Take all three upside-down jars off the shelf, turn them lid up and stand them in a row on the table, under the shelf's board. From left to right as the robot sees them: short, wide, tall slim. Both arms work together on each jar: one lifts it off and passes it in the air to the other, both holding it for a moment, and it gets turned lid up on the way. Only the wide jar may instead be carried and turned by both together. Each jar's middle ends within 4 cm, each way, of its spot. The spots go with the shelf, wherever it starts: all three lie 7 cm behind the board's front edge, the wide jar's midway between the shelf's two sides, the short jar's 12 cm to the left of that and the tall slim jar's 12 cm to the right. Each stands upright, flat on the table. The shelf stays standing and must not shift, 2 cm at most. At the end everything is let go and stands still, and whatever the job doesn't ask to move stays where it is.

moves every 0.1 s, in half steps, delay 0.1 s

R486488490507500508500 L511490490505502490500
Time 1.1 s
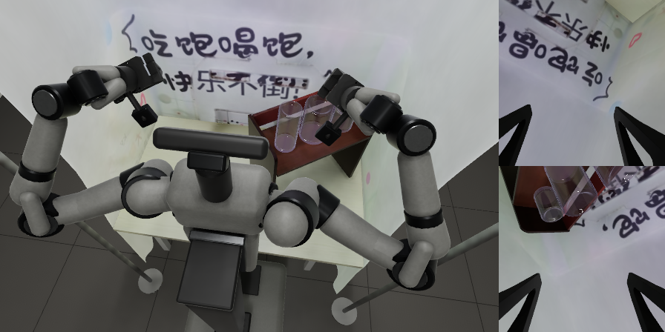C557 R557631387508563577417461540089e585661294 L434631401510562577409538481089e384661320

R472476482516498515500 L521482477510502481500
R466462476521496522500 L526468471513502472500
R466454478521496528500e488532502 L524458472511504466500
R467444480520496531500e493526511 L523448475510506464500e510524505
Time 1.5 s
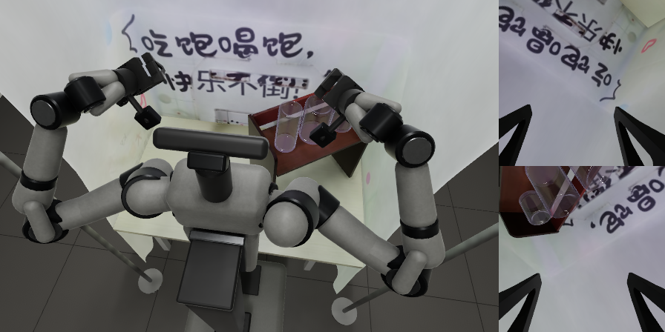C557 R552627383499556583422448535089e583664292 L439626397521556580415551486089e385664318

R470442481519494529500 L521444477509506467500e507520514
R472440481515494531500 L521444477507508466500
R473440480514494533500 L520444478504508464500
R475438479512494534500 L514444476499508462500
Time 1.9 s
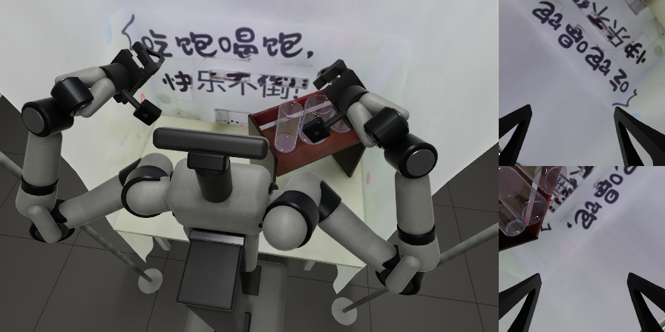C557 R545616379484546587435429525089e582667293 L444616392537546581429570493089e386667319

R476440475508494533500e506504523 L513440472499508462500
R478442474506492534500e508500529 L514442469496508465500e499500526
R478448474504490533500 L516448469495508468500e498498530
R480460475497488533500 L512458470490510467500
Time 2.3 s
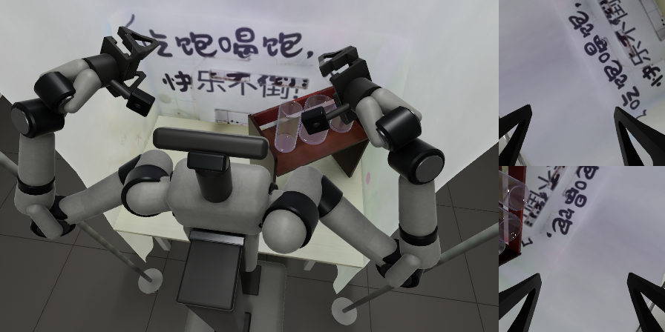C557 R540605374469536588453414519089e583667297 L448605387553536577450586495089e386666322

R483460476495488534500 L511466472486510469500
R485472478495490534500 L506476475485510469500
R487484477493490532500e497516514 L503484473485510469500
R493498475491492533500e489532510 L500500472483510470500e515532501
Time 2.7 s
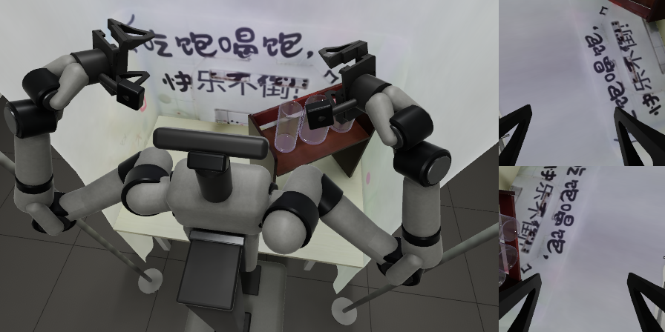C557 R536599370454531583474406521089e583667297 L450600382566531568468594487089e386667324

R495510474490492531500 L494512472480508469500e522546496
R498526471490492531500 L492530473481508471500
R504540471489494534500 L488542473481506471500
R512552470487496535500 L481554473479504472500
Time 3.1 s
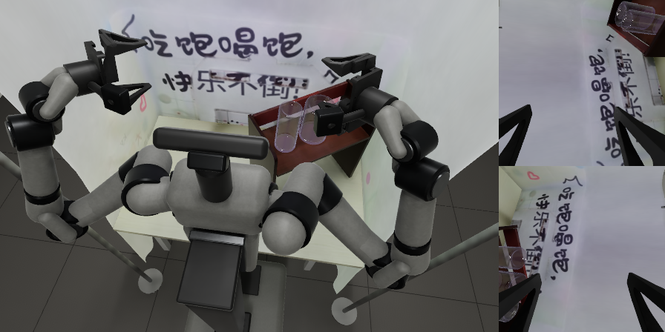C557 R535602364441525577494404526089e578676296 L450602375577524559488597477089e391676321

R516558469486498533500 L476560470477502472500
R520554467488502530500 L473556472478498474500
R521544469490502525500 L473546474484498478500
R518534474494502519500 L477538479487498483500e558526432
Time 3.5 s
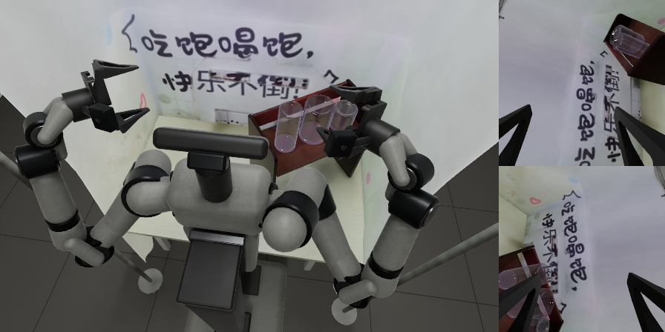C557 R538613357435518574515408536089e563689289 L445613370582517555506593463089e404689310

R511526483496502512500e448512457 L484528485490498491500e540510441
R507522485495502508500e456502456 L487524488491498493500
R508518486494502507500 L491518486493498494500
R510512486498502507500 L489516487493498494500
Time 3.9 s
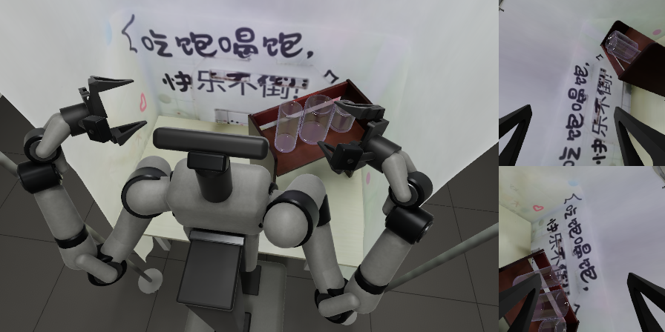C557 R540618354434516573523411540089e552693282 L442619367583515554512589457089e412693301

R508510486498502505500 L491514488494498496500
R507510489 L494512489
R505510490498500505500 L495512491497500497500
R505510490 L495512491e518502479
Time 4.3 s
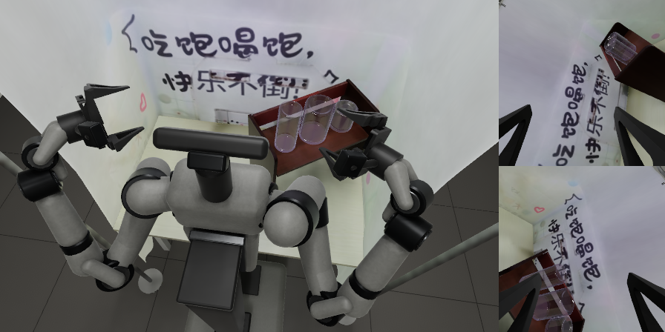C557 R541620351434515574526413541089e548694281 L440621365583513554516588454089e416694298

R505510490498502505500 L495512491497500497500e520500478
R504506494 L496510495
L499504496
hold
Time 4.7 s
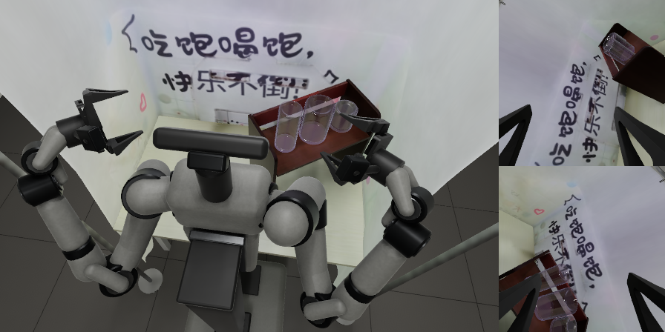C557 R542622350434513574529414542089e544695280 L440622364583513554517587453089e419694295

hold
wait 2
L499500498e502502499
L499494498504498499500e501504508
L501486496508498499500e501508519
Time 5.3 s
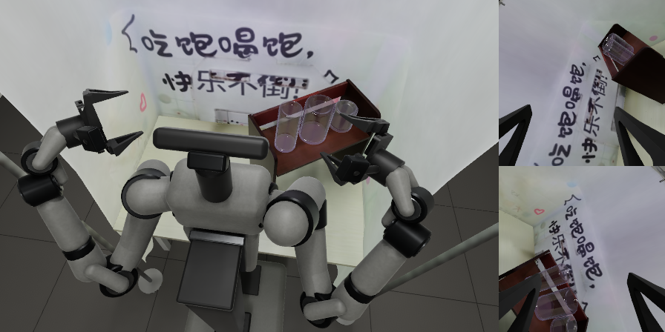C557 R542622350434513574529414542089e544695280 L440622363583513554517587453089e419695296

L497476492515498499500e497512533
L498468490519498499500e495516544
L497462486525498497500e497518555
L498456482528498496500e497518563
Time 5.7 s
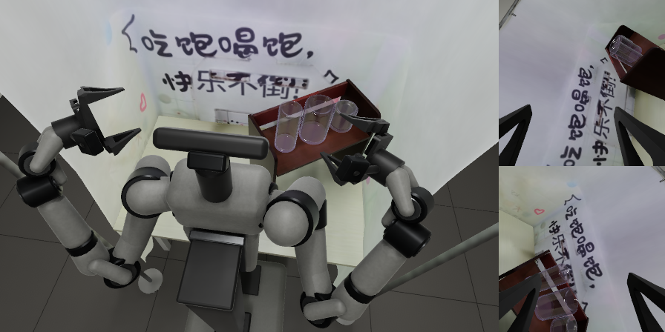C557 R542622350434513574529414542089e544695280 L440618361583507555517591463089e419697302

L496450478532498495500e497516573
L494446472535498496500e496512582
L494444466538498494500e498508592
L496442459542500493500e500502600
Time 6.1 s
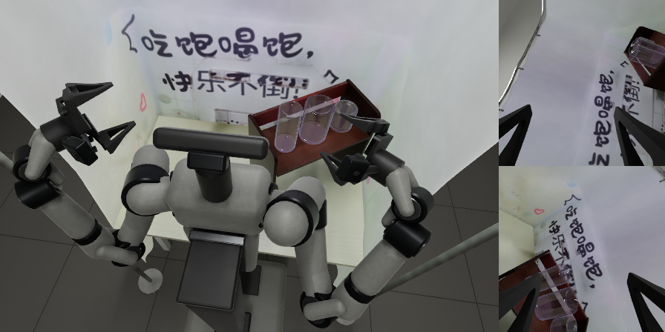C557 R542622350434513574529414542089e544695280 L440608356583493555519597484089e418700317

L495442453543502490500e503494606
L495444446545504490500e502484610
L492446439548504491500e503474614
L494450432548506491500e503462614
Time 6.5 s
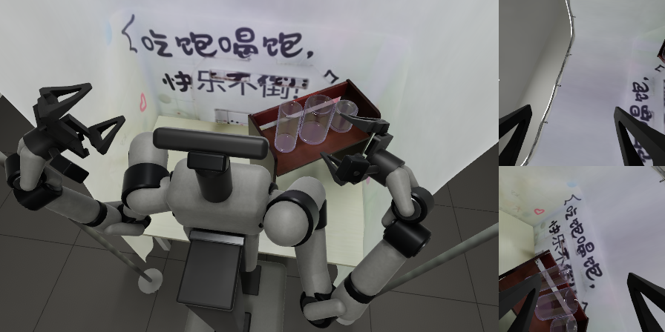C557 R542622350434513574529414542089e544695280 L439597346583472548524596513089e419698338

L494456426550508490500e508450614
L492462420550510490500e511440611
L491468418550512490500e513428606
L490474414550514490500e516418601
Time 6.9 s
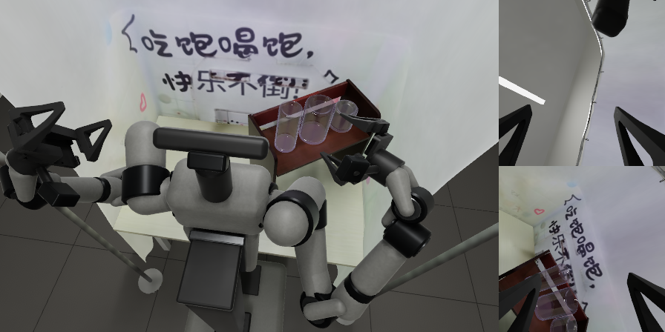C557 R542622350434513574529414542089e544695280 L438589331584454531530585543089e420688360

L489482412550516492500e519410591
L488492410550516492500e521402582
L487500413549518493500e524396572
L488506415547520494500e526390561
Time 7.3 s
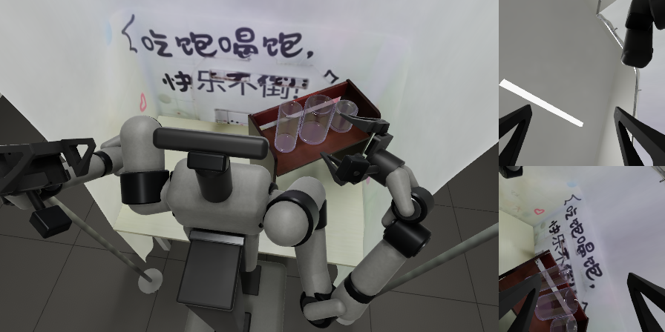C557 R542622350434513574529414542089e544695280 L436587313583445504540564565089e424670377

L487512418544520497500e526388548
L486516422542518497500e524388536
L484522427542518497500e527392526
L482526434540520498500e531396516
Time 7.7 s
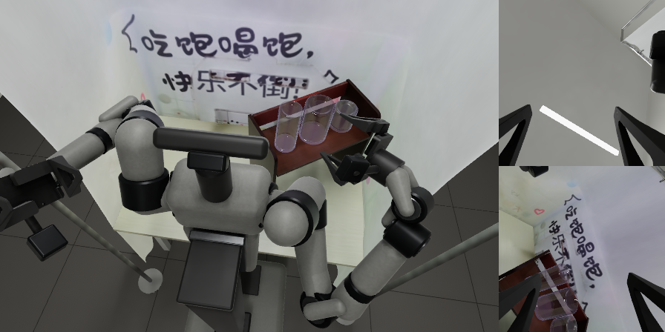C557 R542622350434513574529414542089e544695280 L434590298581446477549542576089e429648386

L482528440536520500500e531402508
L483528447533518503500e528408500
L485528452530516502500e524416495
L484526457527516503500e524426491
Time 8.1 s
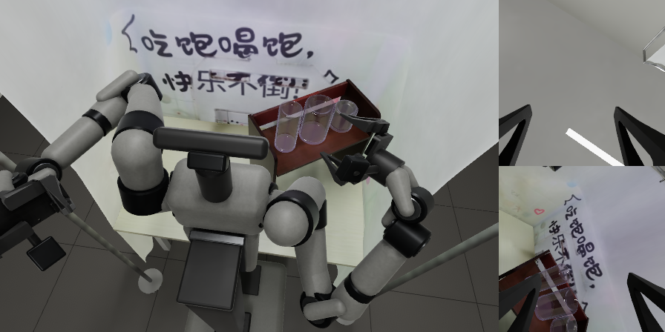C557 R542622350434513574529414542089e544695280 L431596286578456455558523578089e435630388

L485524465522514503500e521436488
L487520471520512501500e519446489
L488516479515510501500e517458489
L490510484510508503500e512470491
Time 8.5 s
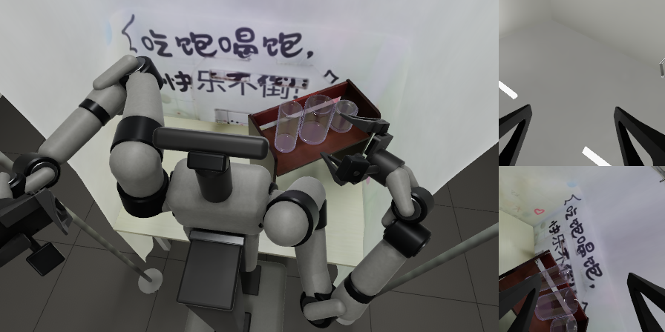C557 R542622350434513574529414542089e544695280 L429601280574465443564512576089e439618386

L494504489505506502500e507482495
L496500495e503492497
L495498498
L497498497
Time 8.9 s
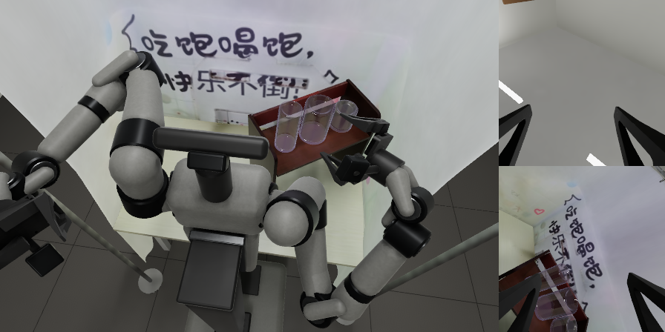C557 R542622350434513574529414542089e544695280 L429602278573468440566510575089e440615385

hold
hold
R500498500502500499500e503500503
R499492498506500498500e506504511
R501482496512500498500e510508522
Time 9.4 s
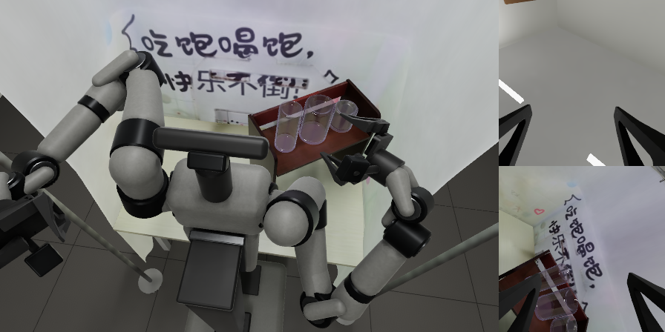C557 R542622350434513574529414542089e544695281 L428602278573468439566510574089e440615385

R499472492516500496500e515512535
R500464489522500496500e520516548
R499458485526500497500e521516558
R499452481531500497500e523516568
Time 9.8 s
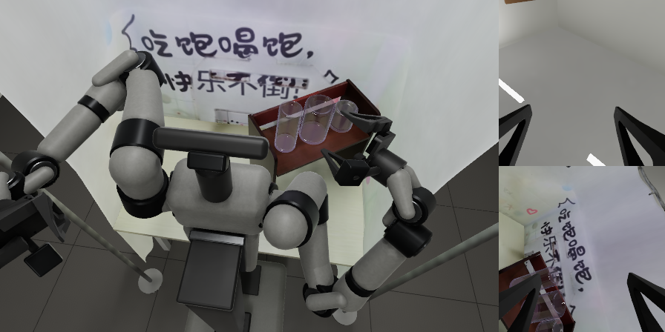C557 R541617348434507574526409532089e547698288 L428602278573468439566510574089e440615385

R498446477535500496500e529512579
R497440469539498496500e530508589
R494438462541496496500e533500596
R492436454545496496500e532492603
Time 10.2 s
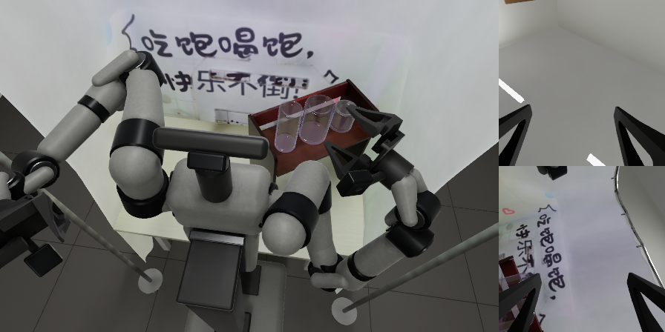C557 R540606343433492573522403509089e552700303 L428602278573468439566510574089e440615385

R491436446548494497500e532484610
R490440438550492497500e531472612
R487442430551492494500e531458614
R485448425551490494500e529446615
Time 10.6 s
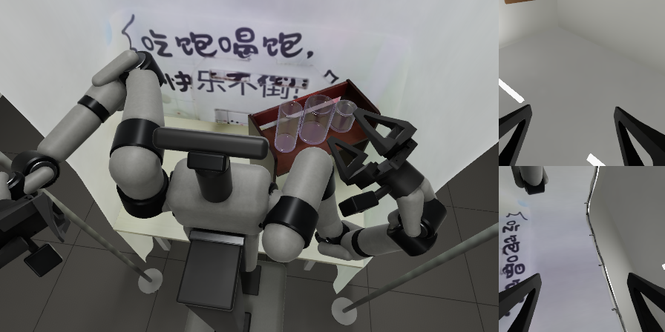C557 R537595332429472564519404479089e558696324 L428602278573468439566510574089e440615385

R484454416552486496500e524434613
R486460409554484495500e518422608
R485468406553484493500e516410603
R484478404550482492500e513400593
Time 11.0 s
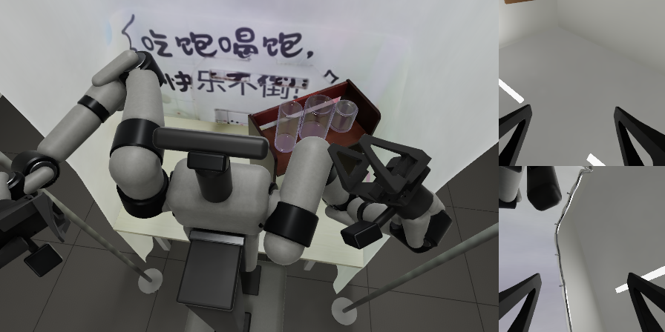C557 R534586315422456545518416448089e563682346 L428602278573468439566510574089e440615385

R485486401550480492500e505394583
R488494402550480490500e499388573
R488504404547480489500e493384562
R490512408545480490500e489382551
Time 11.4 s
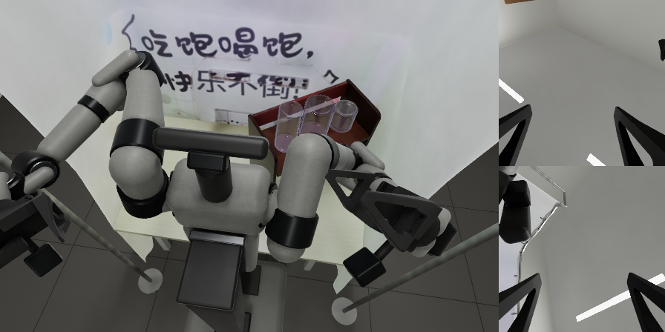C557 R530584297415451518520437425089e564662362 L428602278573468439566510574089e440615385

R493518411543478490500e483384540
R495522417540478487500e481386528
R495526423538480486500e478392516
R497528429534482488500e477398508
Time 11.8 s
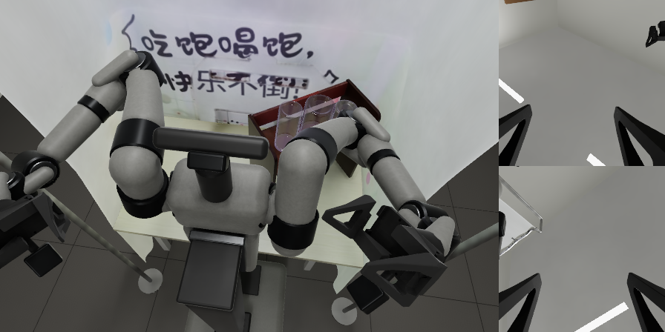C557 R528589280410457493527458413089e561639369 L428602278573468439566510574089e440615385

R501530438532482488500e475408503
R503530445528484490500e474418499
R504528452524486491500e476428494
R502524459520488491500e479440490
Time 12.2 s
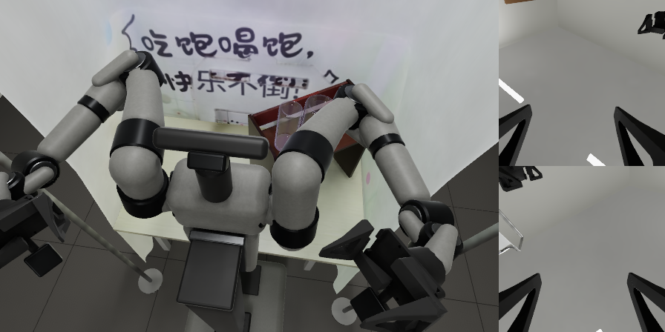C557 R527595269408468476533474409089e556622370 L428602278573468439566510574089e440615385

R505520468514488493500e482454492
R506514476511490496500e485466495
R505508485508494497500e492480495
R504502492e497490497
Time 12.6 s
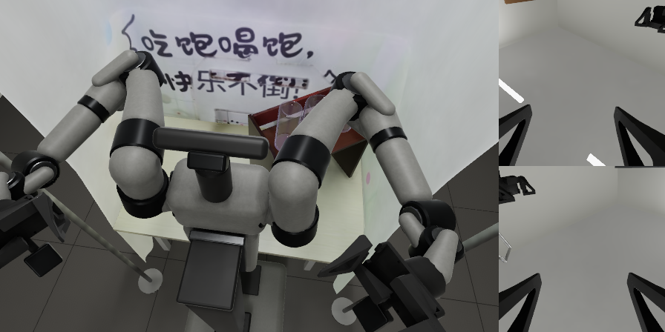C557 R527598264408475469537481409089e553614369 L428602278573468439566510574089e440615385

R502500495
R502500495
R502500495
R503500497
R503498497
hold
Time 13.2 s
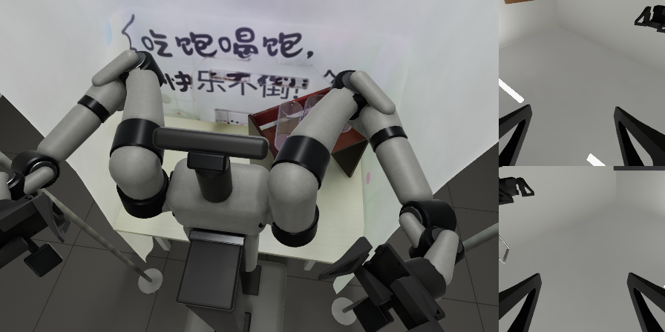C557 R527599263409475468537481409089e553613368 L428602278573468439566510574089e440614385

hold
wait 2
R502486499499500496500 L506478498500496506500
R504470499498500490500 L509456497499494515500
R503456501497502486500 L520440497501490521500e472496500
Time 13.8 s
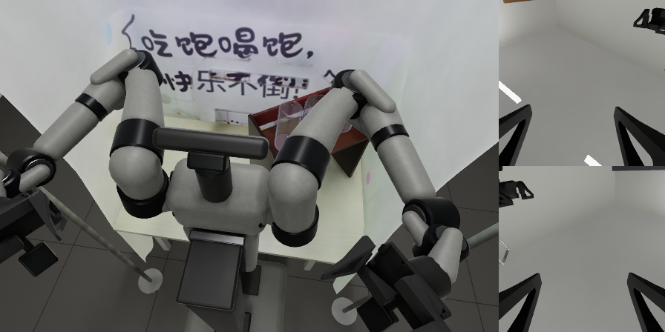C557 R528596263409477467538479410089e553612368 L428599278574470440565514574089e439614385

R499452503499502485500e519498495 L526432501502488523500e468496499
R496448508498502484500e520502497 L532424507498488524500
R496444512494502485500 L538428510500488523500
R494444519494502485500 L544430516500486523500
